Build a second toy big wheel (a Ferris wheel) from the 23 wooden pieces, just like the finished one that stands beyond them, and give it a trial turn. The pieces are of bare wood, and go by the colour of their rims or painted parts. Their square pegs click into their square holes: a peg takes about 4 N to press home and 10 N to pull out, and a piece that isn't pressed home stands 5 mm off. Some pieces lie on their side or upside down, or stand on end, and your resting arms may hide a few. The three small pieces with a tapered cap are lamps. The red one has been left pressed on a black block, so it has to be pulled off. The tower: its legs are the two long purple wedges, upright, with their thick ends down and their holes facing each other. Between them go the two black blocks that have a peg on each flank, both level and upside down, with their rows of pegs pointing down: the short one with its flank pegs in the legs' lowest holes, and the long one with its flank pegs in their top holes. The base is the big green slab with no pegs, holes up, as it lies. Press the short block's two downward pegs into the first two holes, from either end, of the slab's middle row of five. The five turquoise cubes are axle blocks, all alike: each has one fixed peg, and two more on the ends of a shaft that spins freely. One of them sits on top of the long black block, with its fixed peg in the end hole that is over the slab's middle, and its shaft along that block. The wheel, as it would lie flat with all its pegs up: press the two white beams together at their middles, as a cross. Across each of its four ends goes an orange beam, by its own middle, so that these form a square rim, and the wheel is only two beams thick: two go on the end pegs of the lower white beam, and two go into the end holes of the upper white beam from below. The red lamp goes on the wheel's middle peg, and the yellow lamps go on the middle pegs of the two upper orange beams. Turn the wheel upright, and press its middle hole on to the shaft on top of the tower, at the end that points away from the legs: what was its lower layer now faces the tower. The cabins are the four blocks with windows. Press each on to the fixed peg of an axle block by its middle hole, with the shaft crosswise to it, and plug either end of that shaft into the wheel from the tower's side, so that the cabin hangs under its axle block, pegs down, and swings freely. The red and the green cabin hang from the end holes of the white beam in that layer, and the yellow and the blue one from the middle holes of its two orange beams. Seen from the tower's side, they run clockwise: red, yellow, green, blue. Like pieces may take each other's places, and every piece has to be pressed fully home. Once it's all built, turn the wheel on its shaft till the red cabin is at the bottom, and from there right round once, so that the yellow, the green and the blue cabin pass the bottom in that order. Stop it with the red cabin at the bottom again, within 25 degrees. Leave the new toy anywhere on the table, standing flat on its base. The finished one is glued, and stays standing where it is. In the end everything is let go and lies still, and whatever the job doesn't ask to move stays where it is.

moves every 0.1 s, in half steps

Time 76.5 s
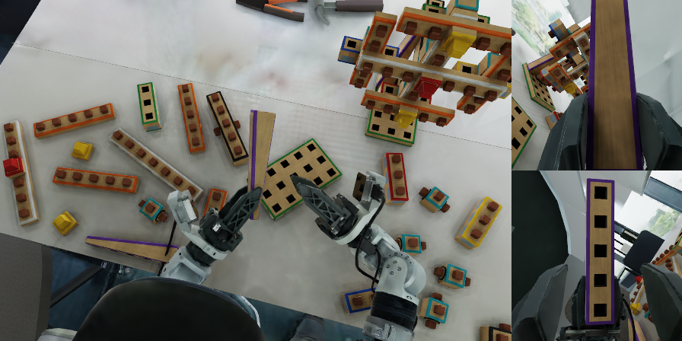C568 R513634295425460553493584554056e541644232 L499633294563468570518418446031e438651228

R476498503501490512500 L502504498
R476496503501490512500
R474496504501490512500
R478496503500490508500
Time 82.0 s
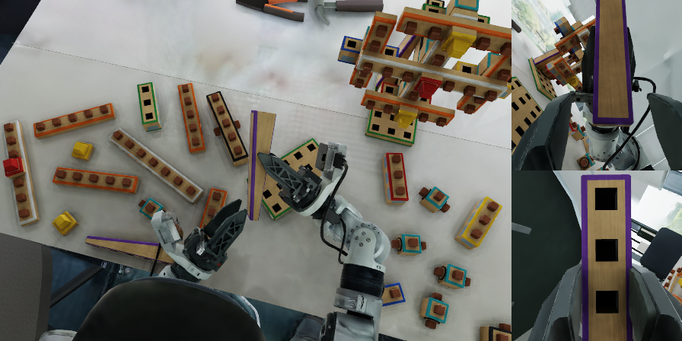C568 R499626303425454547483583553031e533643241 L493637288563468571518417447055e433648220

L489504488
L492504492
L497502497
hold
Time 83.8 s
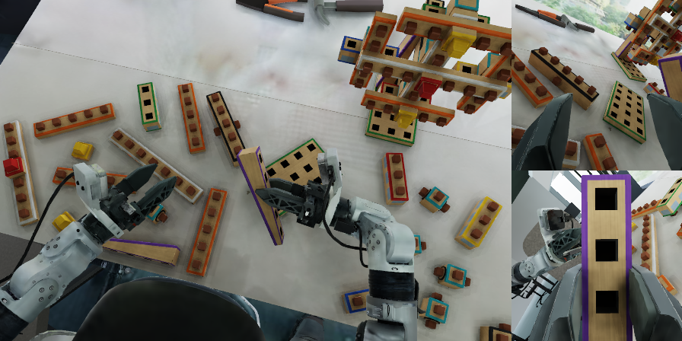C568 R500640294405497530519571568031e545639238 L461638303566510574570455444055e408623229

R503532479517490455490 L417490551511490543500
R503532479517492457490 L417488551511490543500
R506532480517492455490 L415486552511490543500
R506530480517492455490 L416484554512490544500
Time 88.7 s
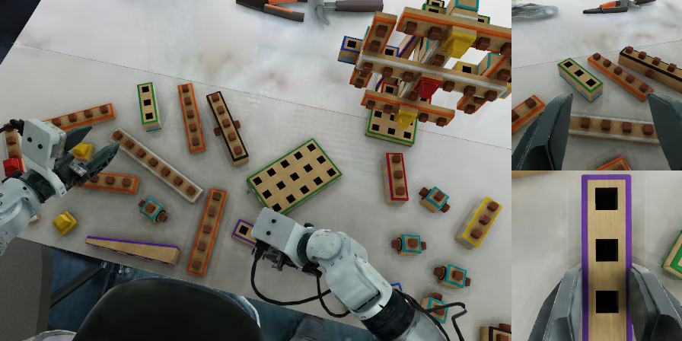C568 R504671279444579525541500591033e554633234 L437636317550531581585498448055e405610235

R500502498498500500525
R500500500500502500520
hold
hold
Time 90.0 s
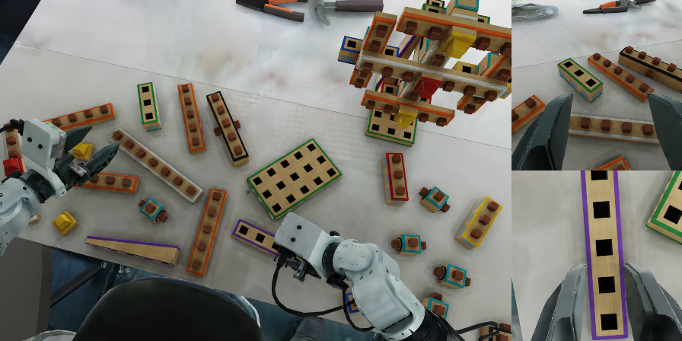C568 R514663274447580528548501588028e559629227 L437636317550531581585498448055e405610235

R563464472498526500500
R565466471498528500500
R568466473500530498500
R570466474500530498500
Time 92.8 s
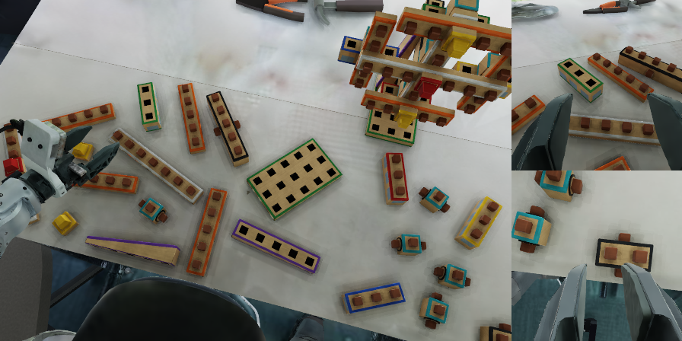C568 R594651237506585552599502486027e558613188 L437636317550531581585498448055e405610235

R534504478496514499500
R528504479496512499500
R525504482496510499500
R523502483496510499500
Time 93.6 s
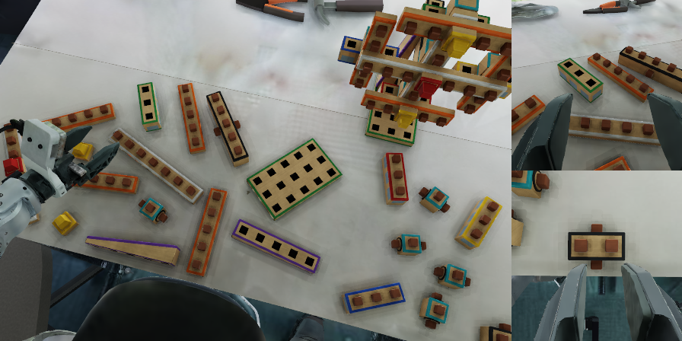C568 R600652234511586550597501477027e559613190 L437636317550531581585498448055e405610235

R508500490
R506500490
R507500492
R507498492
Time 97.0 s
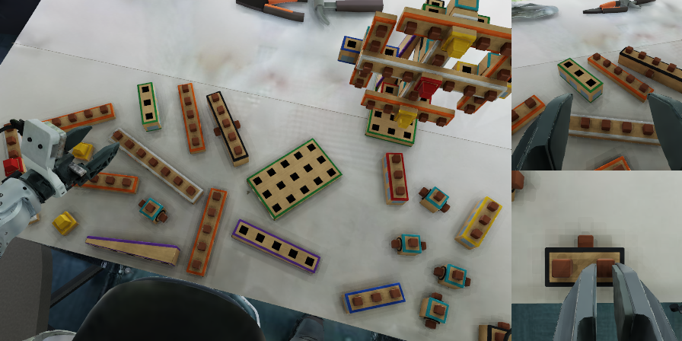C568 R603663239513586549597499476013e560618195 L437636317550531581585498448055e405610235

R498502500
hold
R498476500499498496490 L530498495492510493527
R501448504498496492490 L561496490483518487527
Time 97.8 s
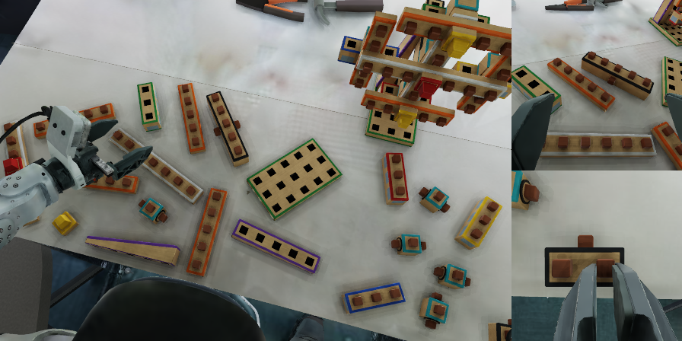C568 R602654241519585549598489482013e560614193 L451633316564534569576484437082e405607242

R511450520501488467490 L556510484476516485500
R513444520500486463490 L566508483474520483500
R510452516501488469490 L553506488479516488500
R513448520501488467490 L552516484475516489500
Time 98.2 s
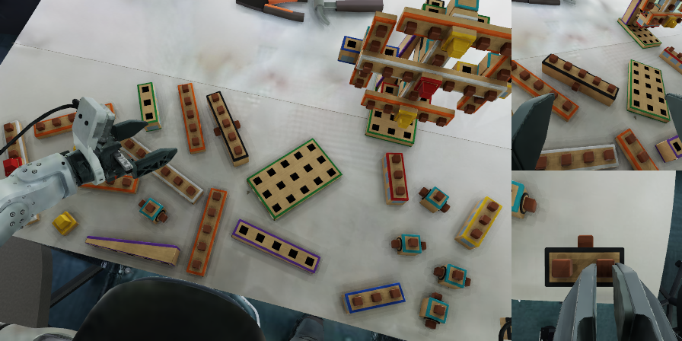C568 R603648243528582550596475488013e559613191 L462631315574534558567472431082e407606247

R513442522502486463490 L560516483473518488500
R512450518501488469490 L550510487477516489500
R511444522500486465490 L549522483471516490500
R513440522500484461490 L562514484470520486500e526546543
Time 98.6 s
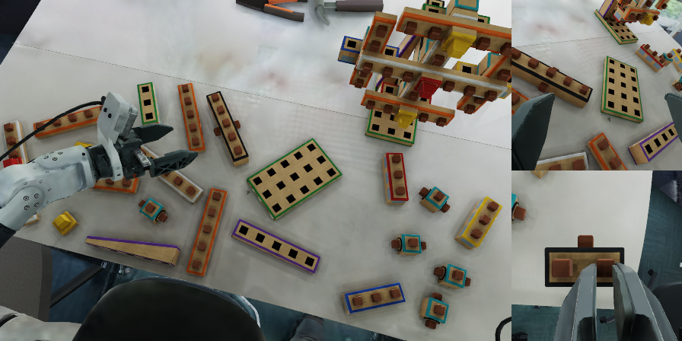C568 R604641246538576552590457496013e559612190 L473632313583534544555458428082e410611254

R511448520501486467490 L553508488477516489500e524542536
R511444520503486467490 L550512487477518491500
R511438522502486461490 L561506487477520489500
R510446518501488467490 L555502488481518490500
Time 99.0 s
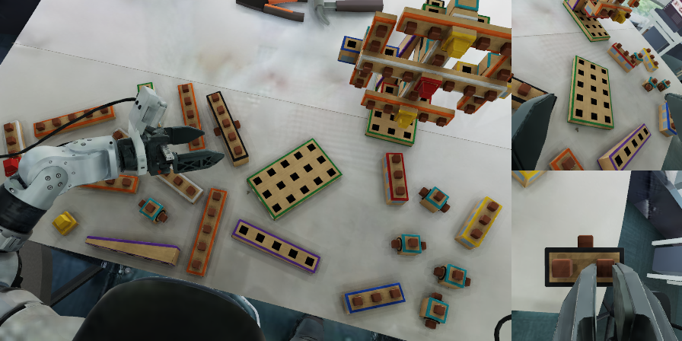C568 R605634248547569555582442503013e559611189 L483632311590531530543445428082e415618262

R509444521500486465490 L554504486477518489500
R511438522500484461490 L566500485477522487500
R508446519501488467490 L557498487481518488500e545528535
R509444521500486465490 L557500487479518488500e551526534
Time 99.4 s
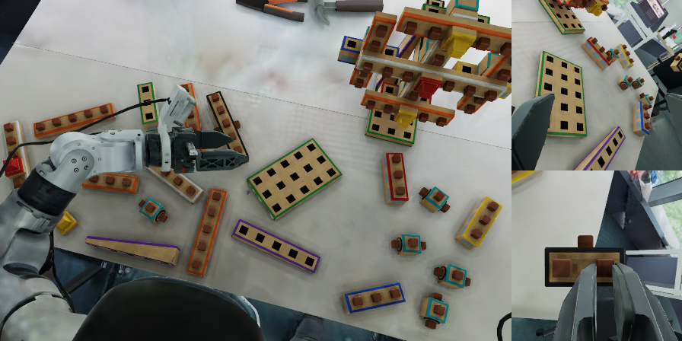C568 R606627251553561559570429509013e559609189 L494632309595527516530433432082e423621268

R509438523502486461490 L565496488479522486500
R508446519501488467490 L552492493485518489500
R499446523505486466490 L555498490483518489500
R493446526506484462490 L566496485480522486500
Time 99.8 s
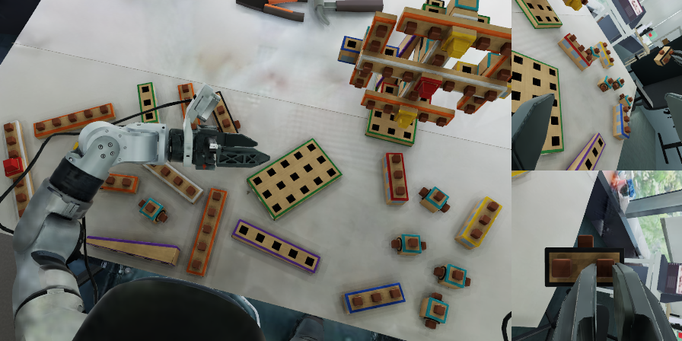C568 R607621254558553562558420514013e559609188 L502631309598521506520425436082e430623273

R495454522505486468490 L559494487483520489500
R481464525510486469490 L557498489482520492500
R466466530513482466490 L568494485480524486500e575494526
R469474525510486473490 L558494485485520489500e564496521
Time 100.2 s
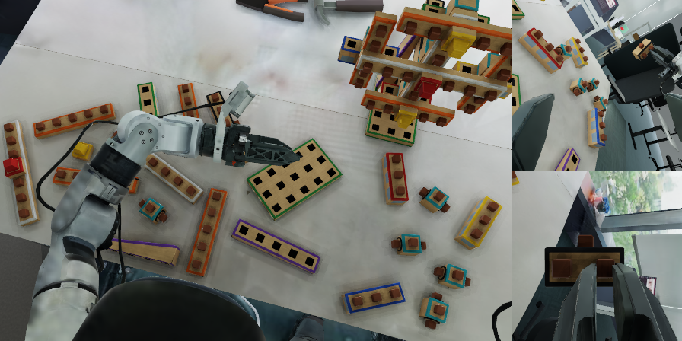C568 R603615259560538571540410514013e557611187 L515630307599511489503416446082e442623278

R457482530513484475490 L523500495493508497500
R444492535519482475490 L506494499
R446494533518484478490 L509488494
R440498536518484480490 L508490492
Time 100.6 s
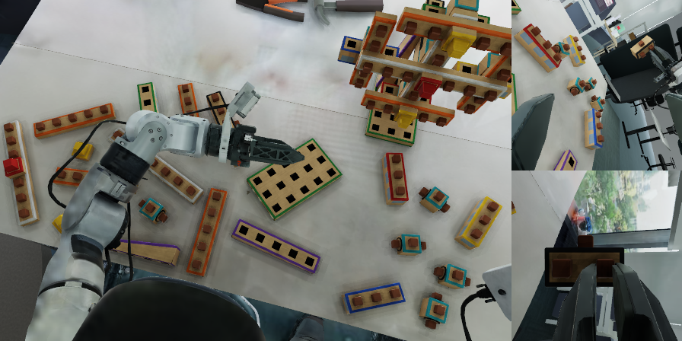C568 R594615264556524579528405509013e555614186 L516631307599510489503415448082e444623279

R434502537520484481490 L508490492
R430506536523482483490 L510490492502506498500
R428508534523482483490 L509490494
R426510535523482483490 L505496495
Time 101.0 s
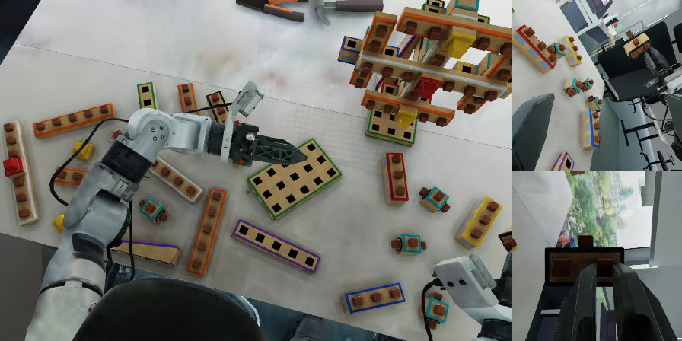C568 R583618270549509587520402499013e554619186 L517630306599509487501415447082e445623279

R422512536523482483490
R422514536523482485490
R422514536523482485490
R419516534521482485490
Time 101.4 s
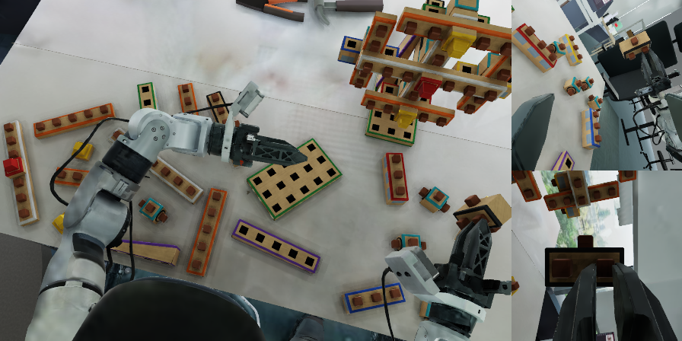C568 R570620277540492591513402486013e554624191 L517630306599510486501415447082e445622279

R421518532521482485490
R421520532521482485490
R421518532521480485490
R417518533521480483490e474550532
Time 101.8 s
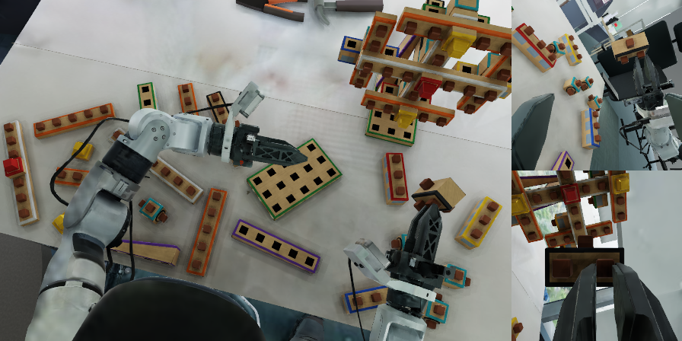C568 R557624284530478593508404475013e553631197 L517630306599509486501415447082e445623279

R415518531523480483490e470550533
R413516532523480483490
R413516532523478483490
R413516532523478483490
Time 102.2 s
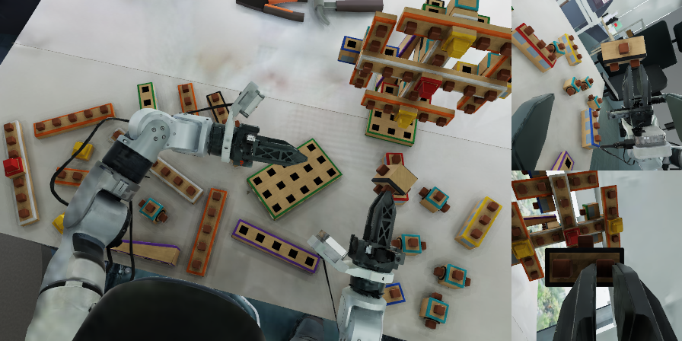C568 R546627289520465592504407464013e548639203 L517630306599509486501415447082e445623279

R420516528521480485490
R441510519516484488490
R450508515512486491490
R452502513512486491490
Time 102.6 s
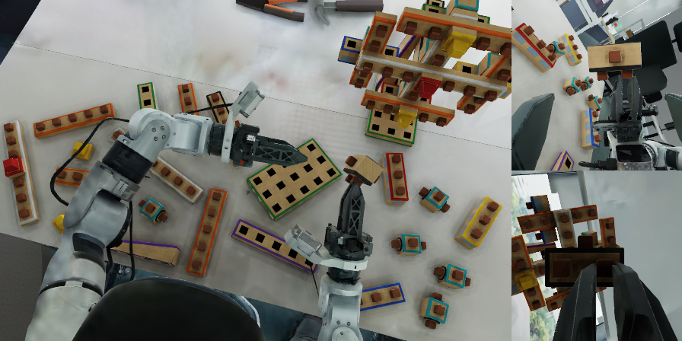C568 R535630294509455589501411455013e545643210 L517630306599509486501415447082e445623279

R454502512513488493490
R459500511513490493490
R465498508511490495490
R469498507509490496490
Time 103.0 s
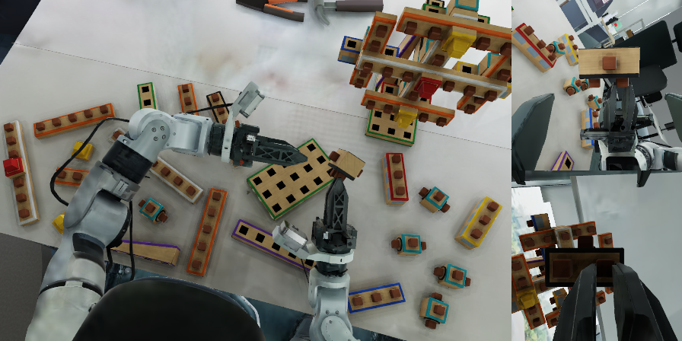C568 R530632296504451587500413451013e543645214 L517630306599509486501415447082e445623279

R472496504509492496490
R473494506509492496490
R473494506509492496490
R472494504507492496490
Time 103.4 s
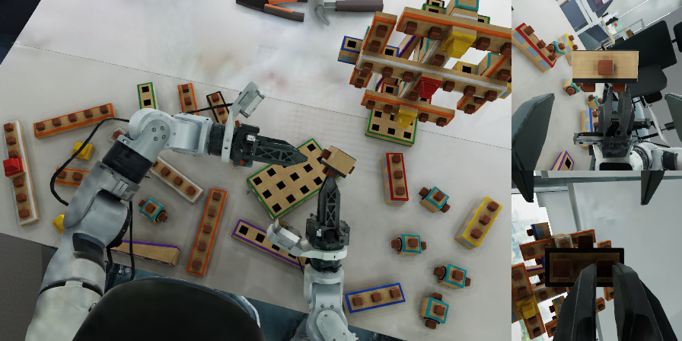C568 R527632298501448586499414448013e542645216 L517630306599509486501415447082e445623279

R478494501506494499490
R484492500506494499490
R487490499506494499490
R487488499506494499490
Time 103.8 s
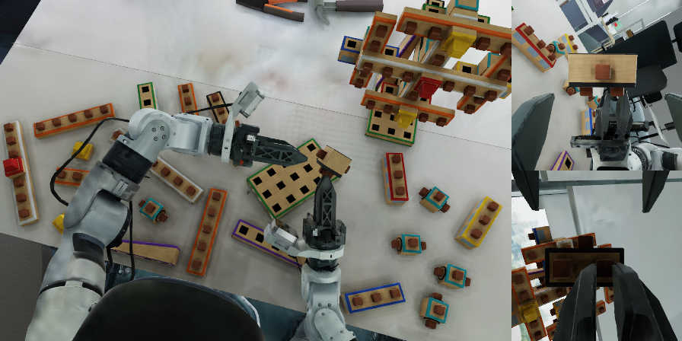C568 R526633298500448585499415448013e541646216 L517630306599509486501415447082e445623279

R489488498504496499490
R490488500
R492490500
R494494499
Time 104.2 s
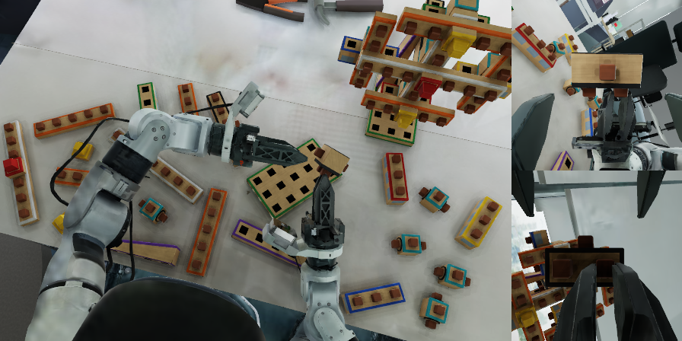C568 R525632298499447585500415447013e541646217 L517630306599509486501415447082e445623279

R496496499
hold
hold
hold
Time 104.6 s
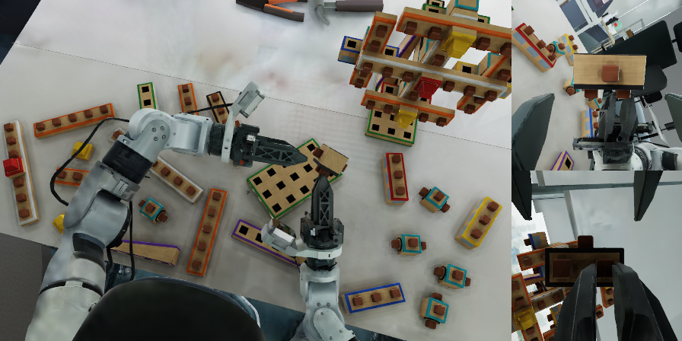C568 R525631298498446584500416446013e541646217 L517630306599509486501415447082e446623279

hold
L518500498
L534500497
L538502498
L529504502
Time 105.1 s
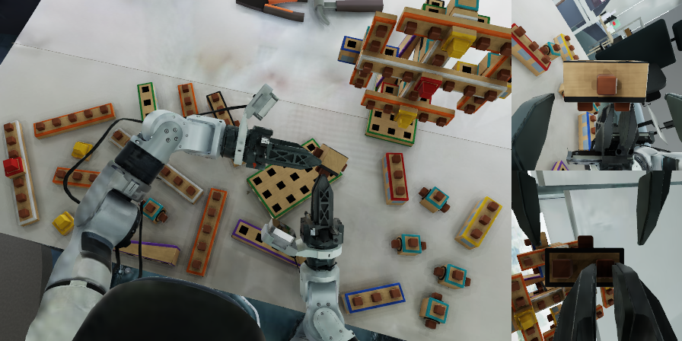C568 R525631298498446584500416446013e541646217 L523630305598509485500415447082e449623279

L523504503
L521502503
L517504502
L515506503
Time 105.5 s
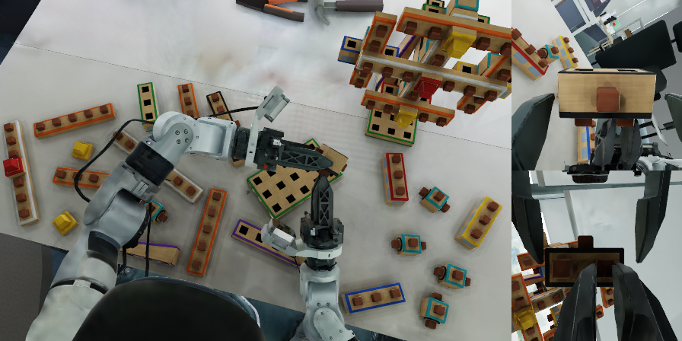C568 R525631298498446584500416446013e541646217 L526630304599509485499415447082e452623280

L515506503
L517506502
L513504503
L505504503
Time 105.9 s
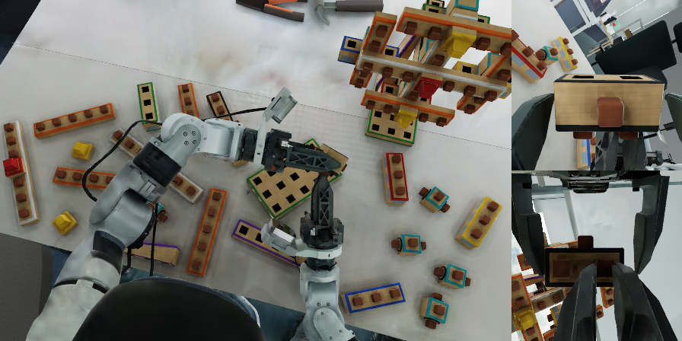C568 R525631298498446584500416446013e541646217 L529630304599509485500415448082e453623280

L501504504
L500502502502498502460
L500502502502498502460
L500502502500500500460
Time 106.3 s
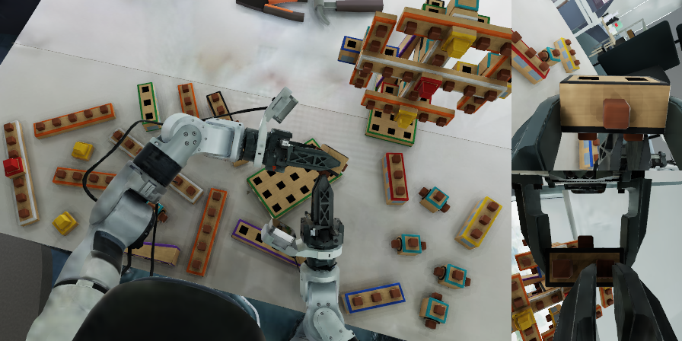C568 R525631298498446584500416446013e541646217 L529630304599510486501415447063e454623280

L498502500500500500460
L498502500500500500460
L500500500500500500460
hold
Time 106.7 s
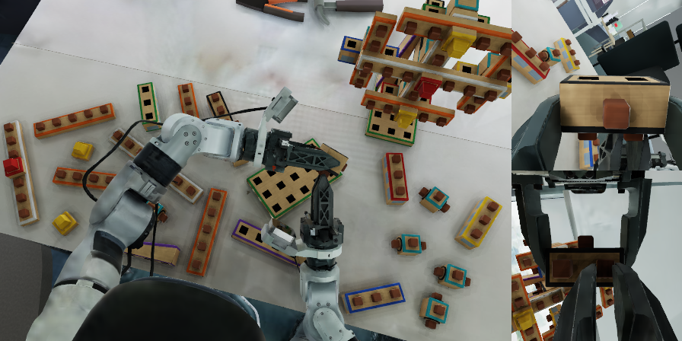C568 R525631298498446584500416446013e541646217 L529631304599509486501415447063e454623280

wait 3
R502502500500500500514
R502502500500500500508
R502502500500500500505
hold
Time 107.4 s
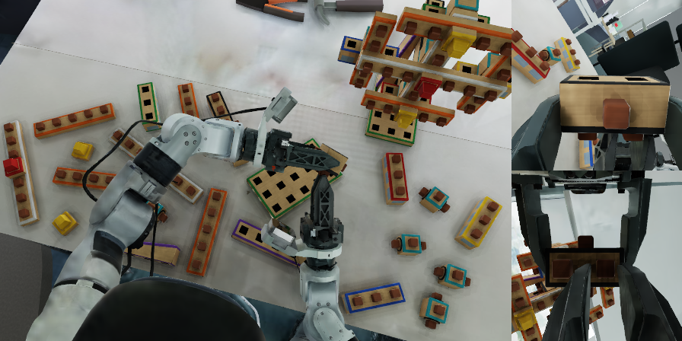C568 R525631298498446584500416446021e541646217 L529631304599510486501415447063e454623280

hold
hold
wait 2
R501510485
R500518473
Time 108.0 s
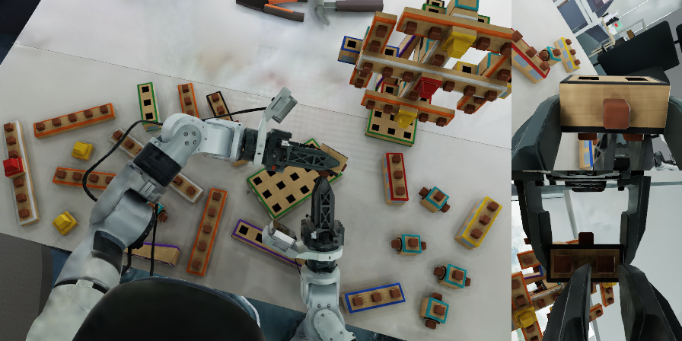C568 R525633296498446584500416446021e541646216 L529631304599510486501415447063e454623280

R499514478
R496510480
R496510480
R495512479
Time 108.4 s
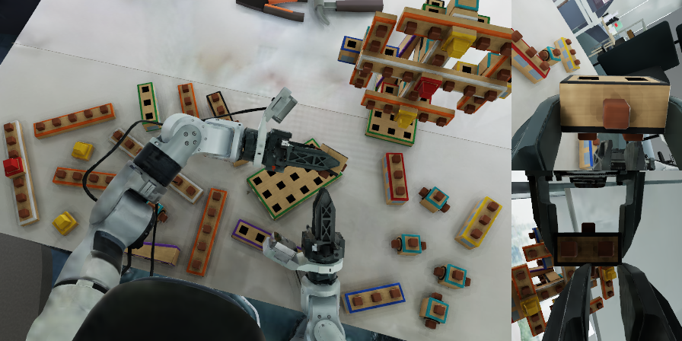C568 R526635293499446584500416446021e541645212 L529631304599510486501415447063e454623280

R494510481
R494508483
R495508485
R495508485
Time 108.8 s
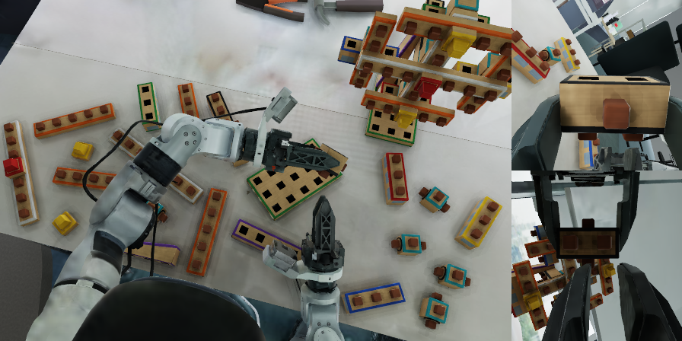C568 R526636290499446584500416446021e541645210 L529631304599509486501415447063e454623280

R495508485
R496506491
R495504495
R493502497
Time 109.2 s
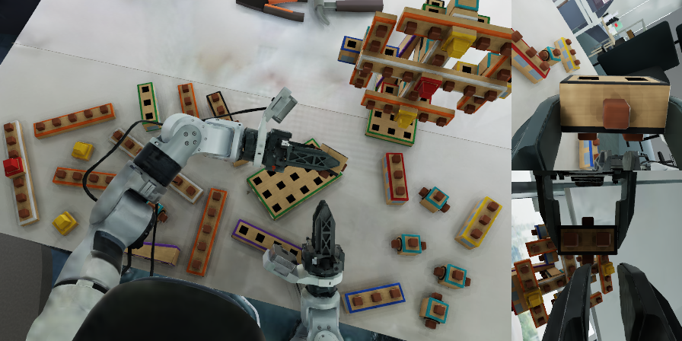C568 R526637288499446584500416446021e541645209 L529631304599509486501415447063e454623280

R493502497
R495502497
R496502499
R496500499
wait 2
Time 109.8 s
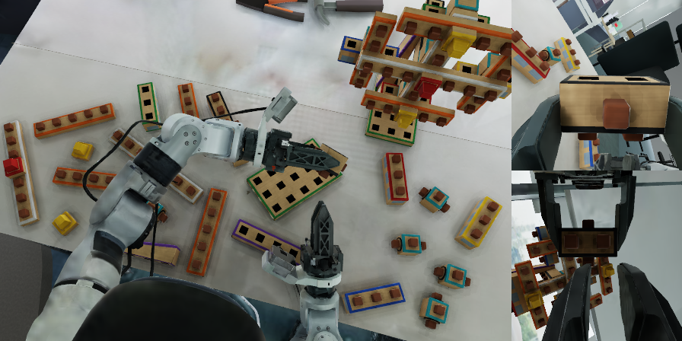C568 R525637288498446584500416446021e541645209 L529631304599509486501415447063e454623280

hold
hold
R516500498493498516500
R530500497488496529500
R543500499482494539500
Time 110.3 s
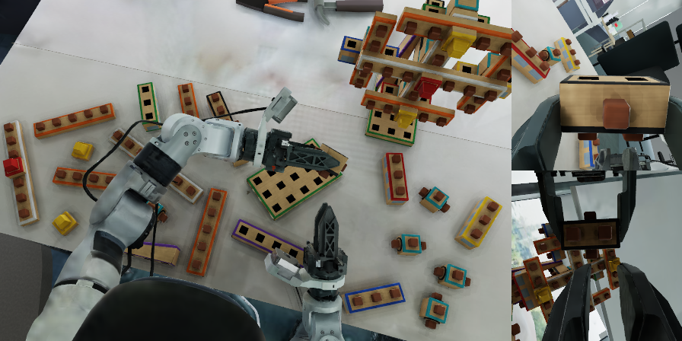C568 R527638288500449586506414449021e542644208 L529631304599509486501415447063e454623280

R545496500482494541500
R545496500483494543500
R545496500483494543500
R545496500483494543500 L486508491510512508490
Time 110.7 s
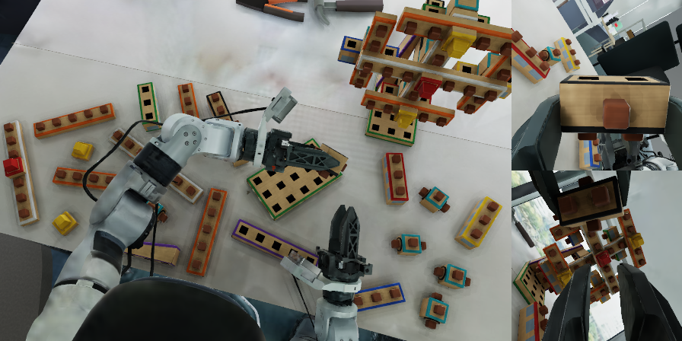C568 R535638287509463592531413462021e546640203 L529630304598510485500416446063e453622280

R545496498482494541500 L471518482521522514490
R545496498483494543500 L462532476527530521490
R545496498483494543500 L459538474528530523490
R545494500483494543500 L459536474528532525490
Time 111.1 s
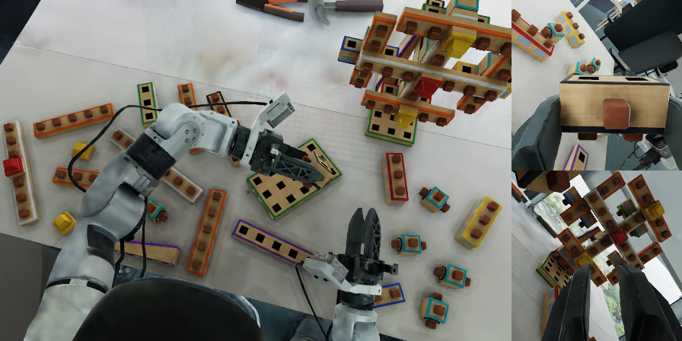C568 R542639286513477596553419474021e550636199 L523634300593522472498425434063e451618281

R545494500483494543500 L457536475530532524490
R545492500485496542500 L456536477529530522490
R545492498485496542500 L456534477529530522490
R545490498484496540500 L456532479529530522490
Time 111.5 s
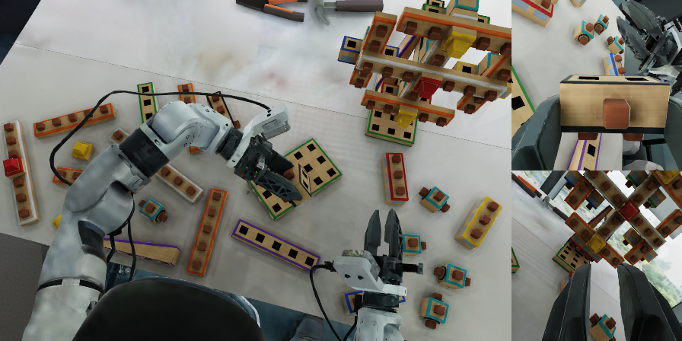C568 R549640286514492599572432485021e553631196 L516639296583540460493437423063e449615282

R547490498484494540500 L458532479529530522490
R547490500484496540500 L456534479529530522490
R549490499485496542500 L456532479529530522490
R549490499484496540500 L455532481529530522490
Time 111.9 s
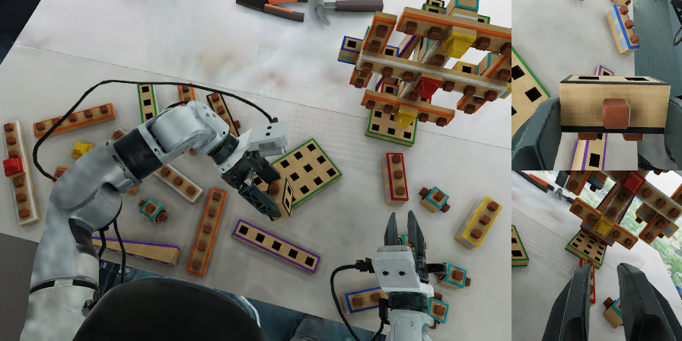C568 R555640285510507599587451495021e556625194 L509644291568557454484450415063e446612282

R551490499484496540500 L455532481529530522490
R553490499484498540500 L457532483529530522490
R553488499484498540500 L457530483531530520490
R553490499484498538500 L458528485529528520490
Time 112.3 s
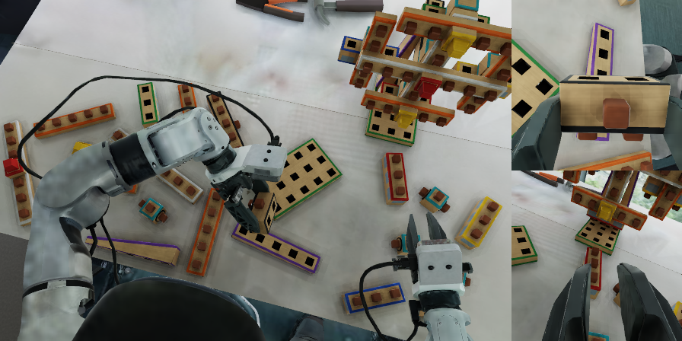C568 R561640284502520598596473503021e558620193 L503649286551572453473462412063e443609282

R549490497487500534500 L460526486527526519490
R543488499492502526500 L470520492521520514490
R534488499492502520500 L479522498514512509490
R531488499495502515500 L486520503510506506490
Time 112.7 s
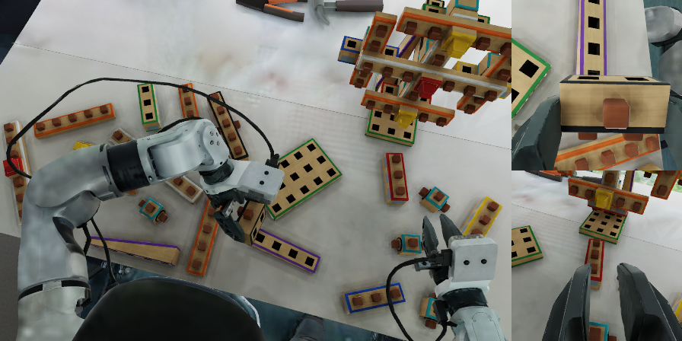C568 R566640283497527596599489506021e560617194 L498652284539581456464469412063e441608282

R529488500497502513500 L489520507507502505490
R529488500496502511500 L489520505507500503490
R527486502498502511500 L489520505507500503490
R525484503498502511500 L491518506507500503490
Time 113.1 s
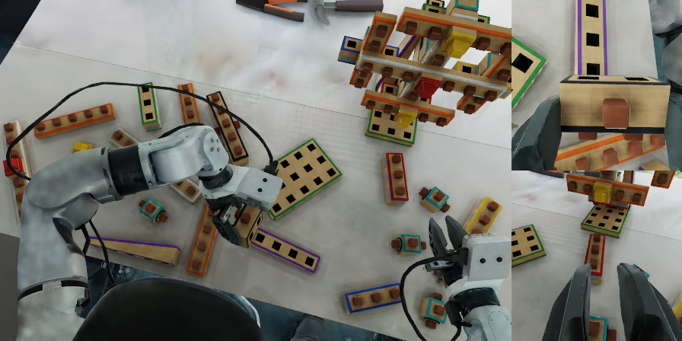C568 R568640283494531595600496507021e561616195 L497655283537582457462470412063e441609282

R525484503500502508500 L492518508505500503490
R521484503 L493514508
R517484504 L495508507
R515484503 L497504507
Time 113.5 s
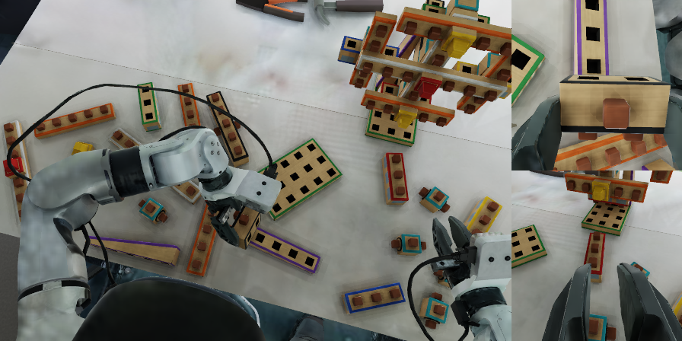C568 R569640283492532594600501508021e561615195 L496657283535583457461471412063e441609282

R513484503 L497504507
R515484503 L497504507
R515484503 L498504509
R511488504 L498504509
R507494503 L497502507
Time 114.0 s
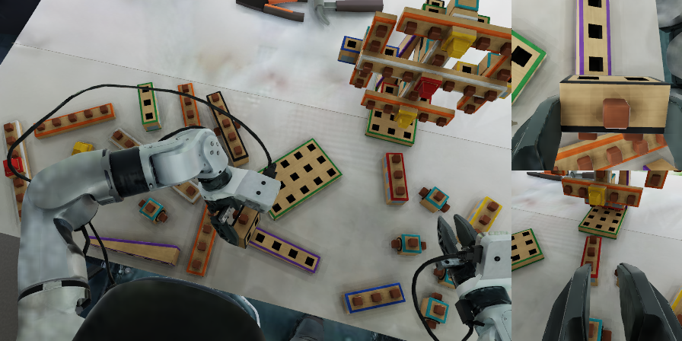C568 R570639283493531595600500507021e561615196 L496657283535584458462472412063e441609282

R504496501
hold
hold
hold
